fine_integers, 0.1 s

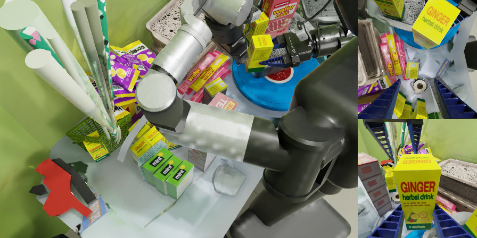R 305 -91 204, 54 82 -19, 83 -55 2, 46. L 338 17 260, 0 -36 -93, -100 1 -1, 64. Camera -19 517 1014, 35 -29 -89, -64 -77 0
30453,-9117,20391,-18018,-9910,-15020,4613,33836,1744,25992,20119,-20334,3785,6443

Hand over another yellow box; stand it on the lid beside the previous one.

30782,-14417,20594,-20078,-7889,-16769,3396,33930,5233,24215,23290,-17247,4207,6488
